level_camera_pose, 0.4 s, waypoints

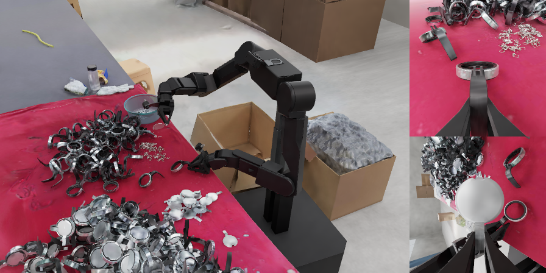R -172 1016 1600, 11 49 -87, -23 86 45, 11. L -67 1201 1507, -90 41 13, 15 0 99, 16. Camera 1233, 0 56 83, 100 0 0
R457754650511549413477586545011 L483800627410541513515500599016

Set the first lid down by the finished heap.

R457756647512548413477586545000 L479788625404527497507537593000
